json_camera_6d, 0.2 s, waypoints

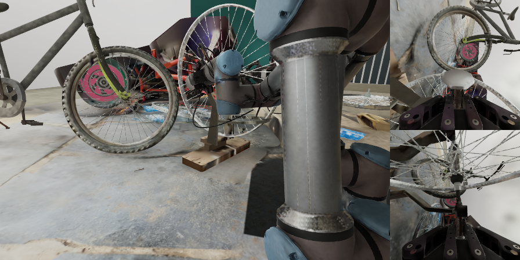R 231 -279 1191, -79 -15 59, 2 -98 -22, 17. L 17 -209 1003, -29 -2 96, -33 -94 -12, 17. Camera 501, 0 -95 -30
{"right": {"position": [0.231, -0.279, 1.191], "rotation": [-0.612, 0.160, -0.774, 0.020, -0.976, -0.218], "gripper": 0.017}, "left": {"position": [0.017, -0.209, 1.003], "rotation": [-0.898, 0.349, -0.268, -0.327, -0.937, -0.125], "gripper": 0.017}}

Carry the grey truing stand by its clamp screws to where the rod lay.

{"right": {"position": [0.221, -0.298, 1.170], "rotation": [-0.613, 0.170, -0.772, 0.019, -0.973, -0.230], "gripper": 0.000}, "left": {"position": [0.008, -0.233, 0.979], "rotation": [-0.900, 0.350, -0.260, -0.321, -0.936, -0.146], "gripper": 0.000}}
